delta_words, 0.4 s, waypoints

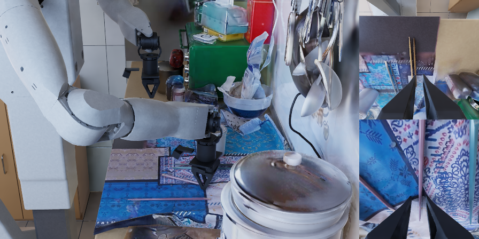R 77 797 1270, -1 100 -1, 42 1 91, 31. L -108 696 1748, 1 100 0, -3 0 100, 15. Camera 809, 0 42 91, 100 0 0

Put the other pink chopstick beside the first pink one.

R right 2 down 4 tipaway 0 close 31 L near 3 tipaway 0 close 1
